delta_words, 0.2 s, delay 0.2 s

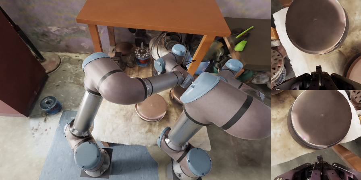R 518 839 533, -1 100 0, 40 0 92, 0. L 259 836 642, 2 100 0, -40 1 -92, 0. Camera 951, 1 82 57, 100 -2 0

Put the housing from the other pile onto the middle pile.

R right 6 away 3 L right 5 down 1 away 1 tipaway 0 open 1
